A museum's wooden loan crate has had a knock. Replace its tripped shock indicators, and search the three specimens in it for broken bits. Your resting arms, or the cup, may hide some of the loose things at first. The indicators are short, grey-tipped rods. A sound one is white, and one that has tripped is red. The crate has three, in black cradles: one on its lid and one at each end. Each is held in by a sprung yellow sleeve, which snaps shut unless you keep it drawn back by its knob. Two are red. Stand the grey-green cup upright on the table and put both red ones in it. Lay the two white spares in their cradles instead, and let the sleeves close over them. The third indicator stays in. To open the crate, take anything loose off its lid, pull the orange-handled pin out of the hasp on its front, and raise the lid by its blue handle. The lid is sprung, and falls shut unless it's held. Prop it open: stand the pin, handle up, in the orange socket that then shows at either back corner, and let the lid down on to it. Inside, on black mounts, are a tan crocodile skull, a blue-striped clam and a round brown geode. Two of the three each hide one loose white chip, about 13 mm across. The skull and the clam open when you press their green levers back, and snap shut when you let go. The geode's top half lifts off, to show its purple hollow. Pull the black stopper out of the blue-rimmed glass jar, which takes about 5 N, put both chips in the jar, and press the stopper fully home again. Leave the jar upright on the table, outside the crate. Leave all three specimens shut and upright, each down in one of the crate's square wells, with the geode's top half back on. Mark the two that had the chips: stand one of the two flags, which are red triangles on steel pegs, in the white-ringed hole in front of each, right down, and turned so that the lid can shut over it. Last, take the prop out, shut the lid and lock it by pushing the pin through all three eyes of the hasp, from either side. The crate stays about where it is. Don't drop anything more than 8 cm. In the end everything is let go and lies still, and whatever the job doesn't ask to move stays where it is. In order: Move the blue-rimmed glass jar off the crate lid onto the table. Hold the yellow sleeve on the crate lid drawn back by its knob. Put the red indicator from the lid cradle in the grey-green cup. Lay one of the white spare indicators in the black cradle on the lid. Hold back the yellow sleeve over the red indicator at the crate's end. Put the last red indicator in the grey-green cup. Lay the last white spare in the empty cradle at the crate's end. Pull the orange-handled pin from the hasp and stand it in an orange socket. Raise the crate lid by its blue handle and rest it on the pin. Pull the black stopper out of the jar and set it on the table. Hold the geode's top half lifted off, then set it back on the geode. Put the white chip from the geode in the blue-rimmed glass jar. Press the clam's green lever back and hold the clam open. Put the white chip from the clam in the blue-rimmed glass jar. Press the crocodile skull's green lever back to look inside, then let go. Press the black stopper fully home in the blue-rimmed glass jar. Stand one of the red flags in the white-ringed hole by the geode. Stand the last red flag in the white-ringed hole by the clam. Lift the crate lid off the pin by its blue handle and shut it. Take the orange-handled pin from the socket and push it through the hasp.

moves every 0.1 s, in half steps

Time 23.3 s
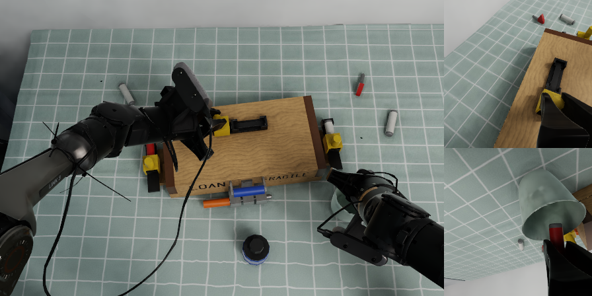C568 R555688308509586549409488539014 L494687338568564536548498412015

R499540504
R498540502
R496532503
R496524503
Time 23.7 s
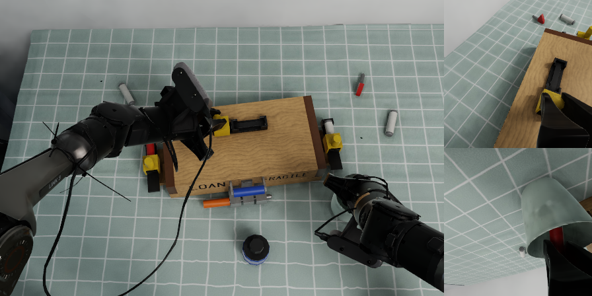C568 R555694308510586550409487539014 L494687338568564536548498412015

R498514502
R498506500
R494502499500498502490
R490500499500496502490
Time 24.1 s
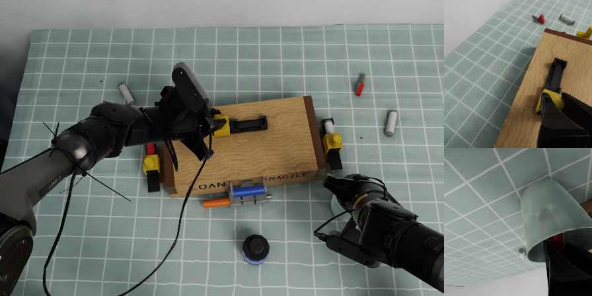C568 R555695308509586550409487539014 L494687338568564536548498412015

R492500499500496502514
R492500499500498502508
R492500499500498502505
R494500499
